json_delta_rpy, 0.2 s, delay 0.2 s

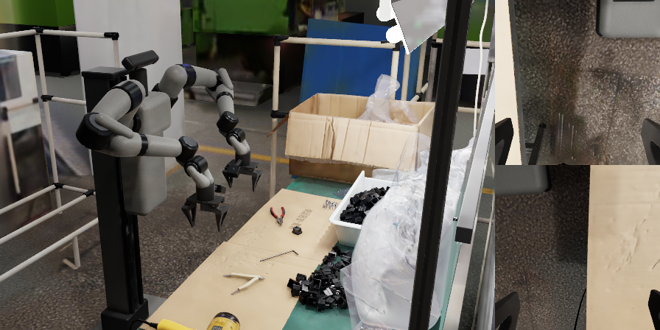R 356 -198 102, 1 -3 -100, 100 -4 1, 89. L 337 170 87, -2 -1 -100, -100 1 2, 89. Base. Camera 1003 -1593 860, -32 88 -34, 94 34 0

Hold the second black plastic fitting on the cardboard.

{"base": {"forward": 10.0, "left": -3.2, "turn_left": 0.0}}
